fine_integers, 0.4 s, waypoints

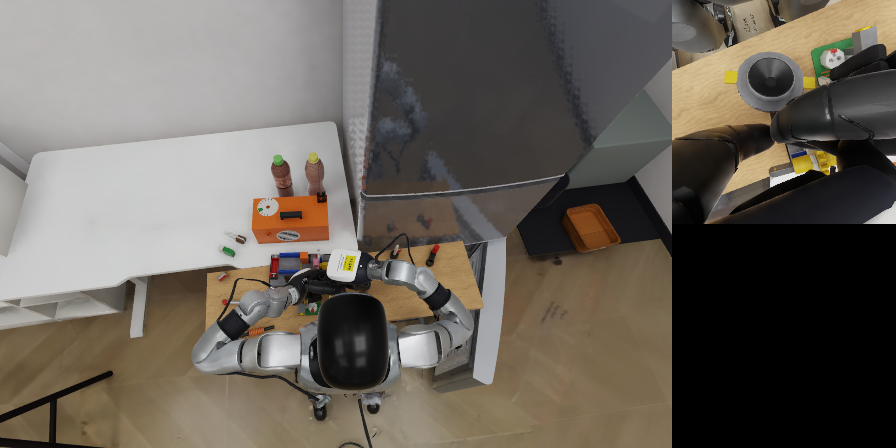R 213 3 131, -8 13 -99, 26 96 10, 17, tips -19 106 184, -18 136 193, -18 101 111, -38 101 107, -57 105 101. L 213 3 133, 7 -99 -12, 64 14 -75, 16, tips 10 104 188, 12 136 192, 12 102 112, 31 108 109, 50 113 101. Camera -112 24 1120, 46 -1 -89, -3 -100 -1
21307,331,13087,-3897,-30153,-1747,1685,-1902,10648,18438,-1825,13642,19322,-1836,10054,11117,-3750,10126,10715,-5682,10548,10136,21343,328,13258,6396,19328,-16710,1586,952,10403,18773,1150,13607,19184,1231,10203,11213,3142,10797,10924,4956,11312,10102

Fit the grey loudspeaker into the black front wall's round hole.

21326,324,13104,-3921,-30166,-1759,3541,-1903,10567,18488,-1830,13677,19339,-1835,10055,11113,-3755,10120,10732,-5681,10548,10134,21342,329,13259,6395,19333,-16696,0,952,10401,18775,1150,13607,19185,1230,10204,11210,3141,10798,10922,4955,11313,10100
